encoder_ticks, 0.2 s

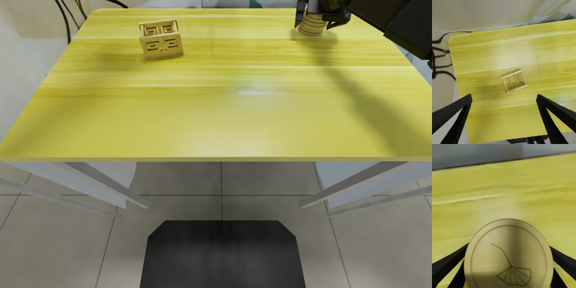R joints -78 25 76 -47 -76 -29 59, 818 -280 19, 50 -7 -86, -13 -99 1, 96. L joints 109 -27 -90 56 93 22 -89, 741 221 272, 31 -5 -95, -13 -99 1, 99. Torso joints 180. Base. Camera 217 25 310, 49 0 -87, 0 -100 0
1157,2334,2916,1509,1179,1723,2721,96,3288,1744,1024,2684,3107,2300,1033,99,180,0,0,2048

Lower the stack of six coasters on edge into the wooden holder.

1162,2334,2916,1510,1179,1724,2716,97,3288,1744,1024,2684,3107,2300,1033,99,180,0,0,2048
